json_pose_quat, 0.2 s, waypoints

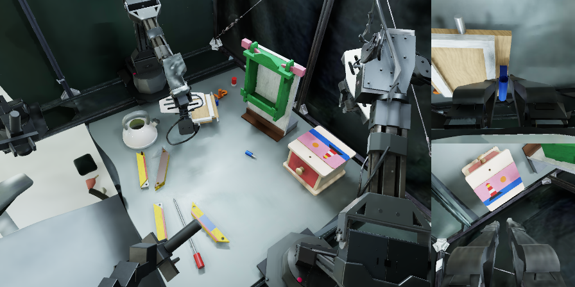R 192 -288 362, 31 24 -92, 41 84 36, 6. L 16 185 86, 24 47 -85, -92 38 -5, 11. Camera -311 -529 794, 35 55 -76, 84 -55 -1
{"right": {"position": [0.192, -0.288, 0.362], "rotation": [0.124, 0.236, 0.951, 0.157], "gripper": 0.006}, "left": {"position": [0.016, 0.185, 0.086], "rotation": [0.240, -0.541, 0.795, 0.133], "gripper": 0.011}}

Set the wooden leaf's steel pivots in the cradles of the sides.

{"right": {"position": [0.193, -0.272, 0.365], "rotation": [0.131, 0.145, 0.971, 0.138], "gripper": 0.007}, "left": {"position": [0.021, 0.170, 0.092], "rotation": [0.283, -0.458, 0.837, 0.097], "gripper": 0.000}}
